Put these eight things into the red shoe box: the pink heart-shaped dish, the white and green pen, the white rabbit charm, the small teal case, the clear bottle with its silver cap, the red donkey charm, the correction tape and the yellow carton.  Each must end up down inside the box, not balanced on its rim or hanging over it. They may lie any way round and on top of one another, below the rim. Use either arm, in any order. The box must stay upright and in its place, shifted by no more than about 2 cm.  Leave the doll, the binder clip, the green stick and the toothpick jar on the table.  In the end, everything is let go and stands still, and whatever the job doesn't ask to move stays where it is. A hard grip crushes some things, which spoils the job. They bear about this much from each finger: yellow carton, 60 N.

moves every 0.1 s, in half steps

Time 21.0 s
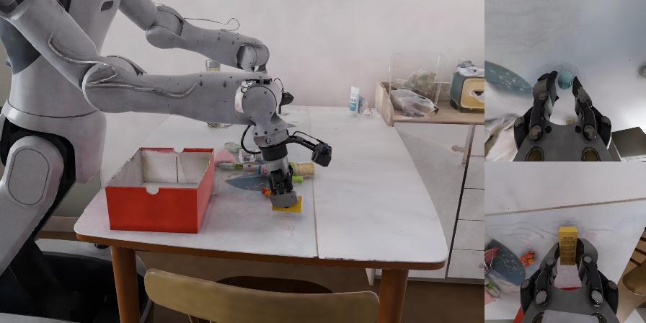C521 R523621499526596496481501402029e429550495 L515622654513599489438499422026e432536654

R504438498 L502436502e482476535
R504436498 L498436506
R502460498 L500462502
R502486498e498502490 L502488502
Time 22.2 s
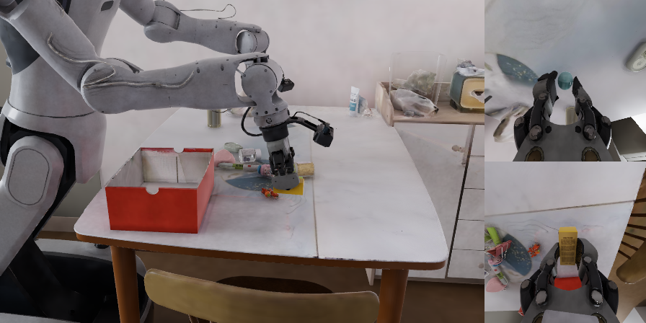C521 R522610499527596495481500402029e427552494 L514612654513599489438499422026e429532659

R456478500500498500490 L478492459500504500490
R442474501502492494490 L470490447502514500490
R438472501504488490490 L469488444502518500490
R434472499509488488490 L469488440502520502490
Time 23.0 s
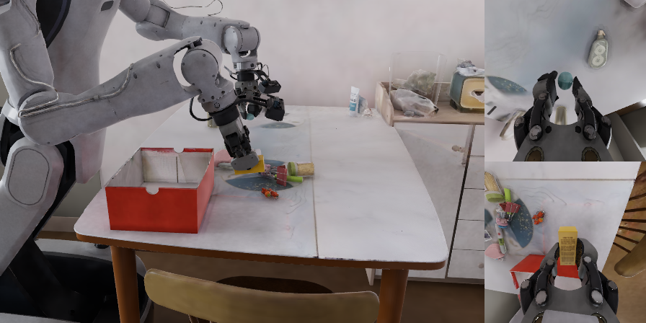C521 R499598499541591509497511401029e402563474 L502607632509599489421500439026e423531663

R430476497498488494490 L471486441502522500490
R430474499496488496490e456482410 L469486440502522500490
R430474493492486496490 L467488440504522502490
R430478491490484498490 L467490438502522502490e512486503
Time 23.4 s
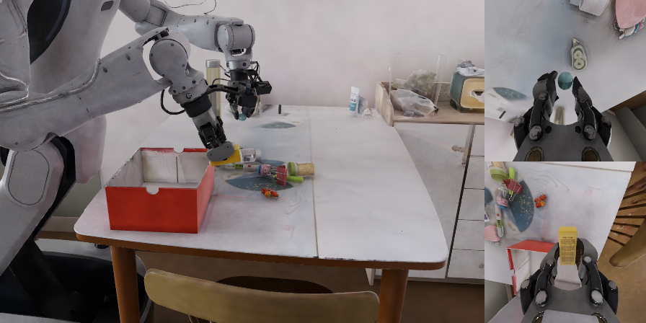C521 R485592499543590511506509401029e392561461 L496605620507599489413500452026e423531663

R428482499492486498490e461470428 L469488436500524500490e516482505
R428486497492486498490 L471486445504524500490
R424490496492486498490 L471486441504522500490
R426506499494486498490e449462442 L471486437502522500490
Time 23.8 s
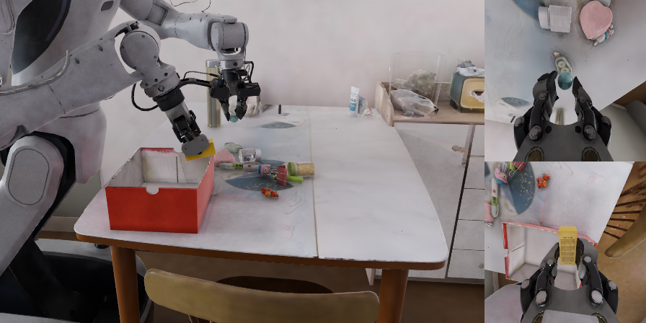C521 R472589499544589511515505401029e383556450 L489602608504599490406500466026e426530663

R428518499494486498490e451454438 L471486439502522500490e526486493
R438544495488486501490 L471486439502522502490e532482494
R452560498488486505490 L471484443502524500490
R466570500486486509490 L476488449502520500490
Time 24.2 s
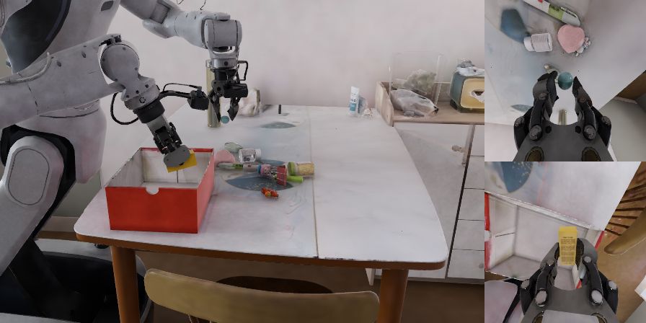C521 R462598499543590508525497403029e377551443 L483600596502600491402500480026e431529661

R476572499481486511490e518498495 L480490459502516500490
R486566503483488511490e530502499 L485492469500512500490e526480497
R496558498484490507490 L487494473500510500490e528472501
R498544500488492505490 L491494482504506498490
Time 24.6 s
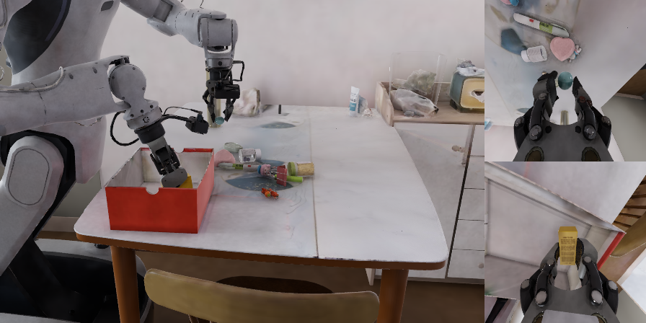C521 R459610498537593500533487406029e380551443 L480598590501600491401500487026e435527659

R496536504492494508490 L489492475502506500490
R500530504494496506490 L487494473e520484495
R500528504494496504490e520502503 L489494473e524476497
R500528504e516498499 L491492480
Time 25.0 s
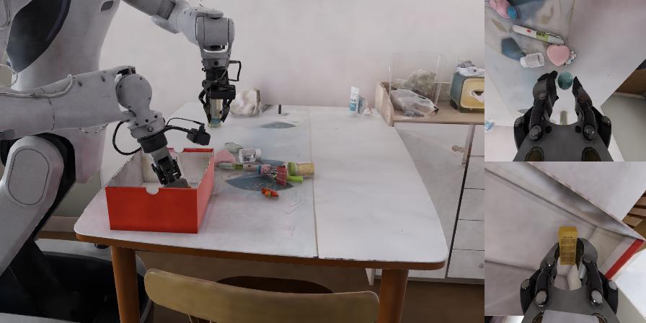C521 R459616498534594497536484408029e383553445 L478597585500600492401499489026e438525657

R500528500 L491494480
R498518498 L493496486
R496516502 L496498494e516474503
R498516504 Le518466505
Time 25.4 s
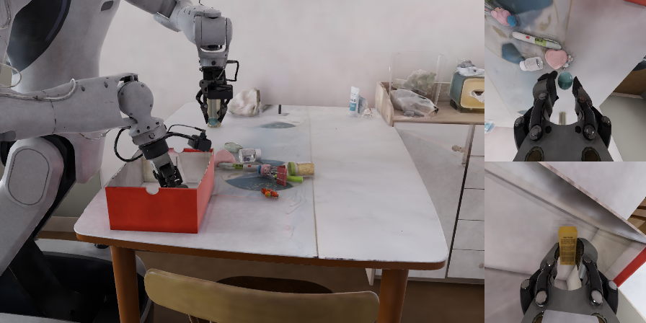C521 R460620498534594496536483408029e384553445 L476597582500600491401499489026e440523657

R496518504e508498496 L504498504
R496514504e510496494
R498512498
R500512498 Le512474503
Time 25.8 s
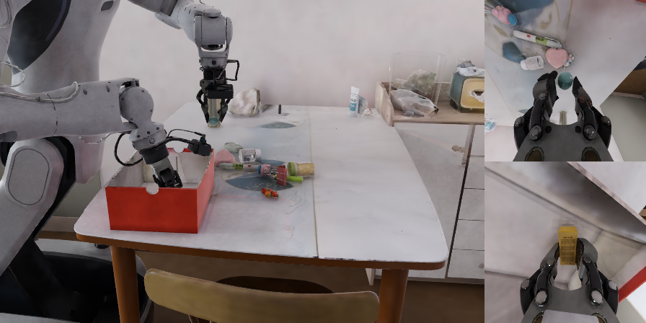C521 R459623498534594497536484408029e384552445 L476597582500600491401499490026e442521657

R498514500 Le516468503
R496510504 L504498504
R494506506500498502514
R496502504500498502512
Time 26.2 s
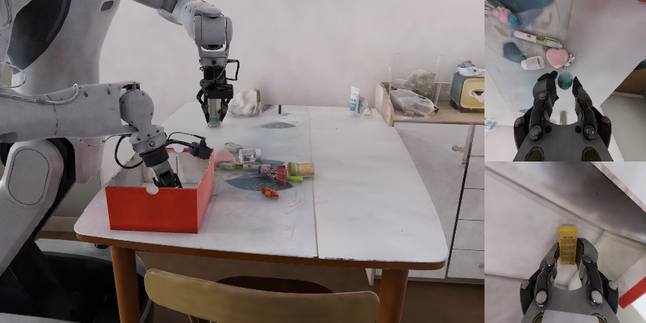C521 R459624498534594496536483408034e384553445 L477597582500600492401500490026e443518657

R498502502500500502510
hold
hold
hold
